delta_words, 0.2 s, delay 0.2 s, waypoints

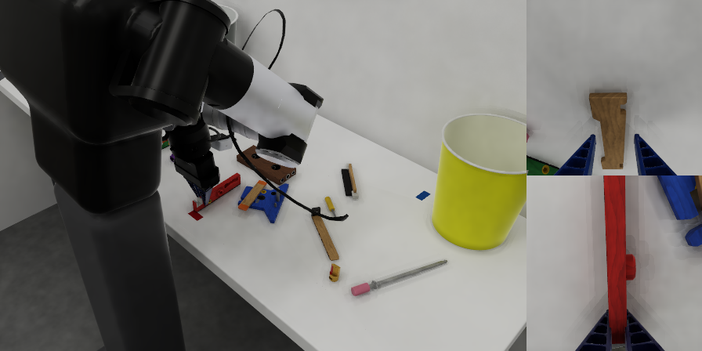R -145 804 926, 12 98 13, 73 0 -69, 12. L -380 799 1261, 34 94 5, -15 0 99, 35. Camera 822, -1 62 78, 100 1 0

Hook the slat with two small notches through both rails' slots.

R right 0 tipaway 0 close 12 L right 2 down 8 near 1 tipaway 0 close 28
